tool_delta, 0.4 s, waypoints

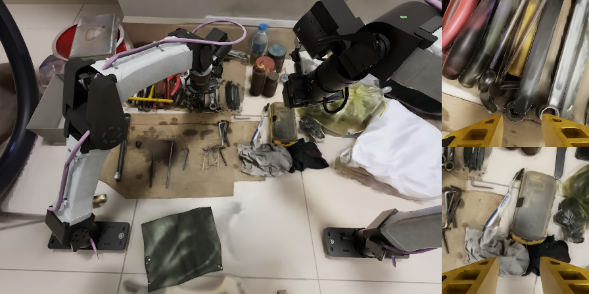R 179 386 327, -7 91 41, 99 0 17, 31. L -78 530 479, -13 92 38, 94 -1 35, 30. Camera 617, -1 89 46, 100 1 0

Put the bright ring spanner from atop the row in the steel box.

R500500500500500500499 L490528509505504497501
